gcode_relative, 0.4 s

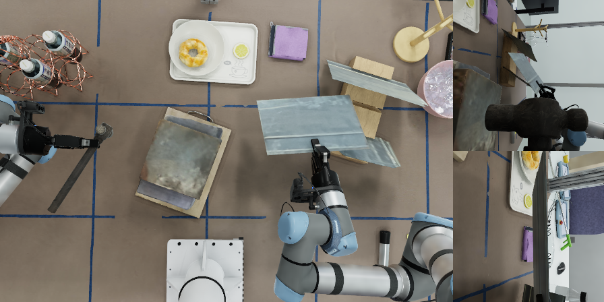R 449 -326 248, 85 6 -52, 52 3 85, 4. L 441 283 336, -5 -98 -18, -1 -18 98, 22. Camera 379 -41 1300, 4 -3 -100, 0 -100 2

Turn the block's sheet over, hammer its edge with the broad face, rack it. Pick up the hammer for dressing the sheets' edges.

T1 G91 G1 X18.3 Y-72.4 Z-5.9 A1.0 B14.2 C-10.8 S0.4
T2 G91 G1 X0.0 Y0.0 Z0.0 A0.0 B0.0 C0.0 S0.0
